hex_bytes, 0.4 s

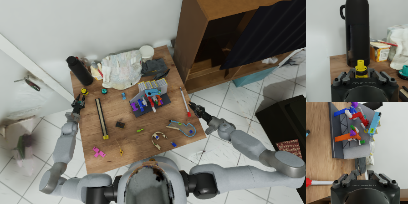R 243 1091 402, -63 28 73, -2 -94 34, 26. L -568 1195 517, 2 25 97, 100 1 -2, 32. Camera 1264, -1 93 36, 100 1 0

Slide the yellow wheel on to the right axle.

800800800800800800BE07FD7F685D800800800ADF
